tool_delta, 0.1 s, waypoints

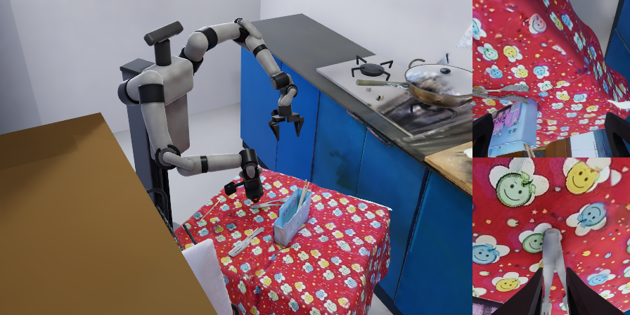R 76 1225 1504, 14 97 20, -14 -18 97, 19. L 218 1094 1760, 13 93 -34, 93 0 36, 89. Camera 1278, 0 56 83, 100 0 0

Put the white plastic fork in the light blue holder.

R499500501501500500502 L500500500500500500499
